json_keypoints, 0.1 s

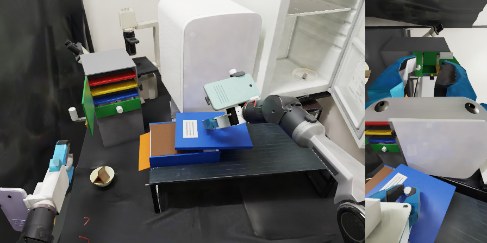R 415 -133 237, 75 28 -60, 36 -93 1, 23. L 360 301 222, 100 8 0, 0 0 100, 42. Camera -219 32 744, 79 -9 -61, -12 -99 -1
{"right": {"points": [324.8, -167.4, 308.8, 407.2, -113.4, 237.1, 422.6, -153.2, 237.5]}, "left": {"points": [240.8, 291.6, 221.9, 360.5, 300.9, 252.7, 360.4, 300.6, 190.7]}}

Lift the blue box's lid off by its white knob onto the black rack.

{"right": {"points": [315.6, -227.2, 312.2, 403.7, -184.2, 241.2, 413.1, -214.7, 241.6]}, "left": {"points": [240.8, 291.5, 221.8, 360.5, 300.8, 252.7, 360.4, 300.5, 190.6]}}
